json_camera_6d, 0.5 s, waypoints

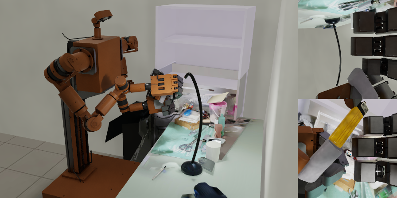R 140 -88 1918, 10 18 98, -67 -71 20, 18, tips -137 -56 127, -130 -90 120, -92 -104 117, -71 -129 105. L 83 14 1924, -16 18 -97, 80 60 -2, 17, tips -136 63 125, -131 104 123, -87 109 116, -63 132 104. Camera 878, 0 -94 -34
{"right": {"position": [0.140, -0.088, 1.918], "rotation": [-0.732, 0.679, -0.055, -0.675, -0.711, 0.200], "gripper": 0.018, "thumb": [-0.137, -0.056, 0.127], "index": [-0.130, -0.090, 0.120], "middle": [-0.092, -0.104, 0.117], "ring": [-0.071, -0.129, 0.105]}, "left": {"position": [0.083, 0.014, 1.924], "rotation": [-0.575, 0.784, 0.235, 0.803, 0.596, -0.022], "gripper": 0.017, "thumb": [-0.136, 0.063, 0.125], "index": [-0.131, 0.104, 0.123], "middle": [-0.087, 0.109, 0.116], "ring": [-0.063, 0.132, 0.104]}}

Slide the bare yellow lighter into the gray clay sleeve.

{"right": {"position": [0.140, -0.084, 1.916], "rotation": [-0.740, 0.670, -0.056, -0.664, -0.714, 0.223], "gripper": 0.016, "thumb": [-0.137, -0.056, 0.127], "index": [-0.131, -0.090, 0.120], "middle": [-0.091, -0.104, 0.117], "ring": [-0.070, -0.129, 0.105]}, "left": {"position": [0.083, 0.011, 1.923], "rotation": [-0.563, 0.792, 0.234, 0.810, 0.586, -0.034], "gripper": 0.016, "thumb": [-0.135, 0.062, 0.126], "index": [-0.131, 0.104, 0.124], "middle": [-0.086, 0.108, 0.116], "ring": [-0.063, 0.131, 0.104]}}
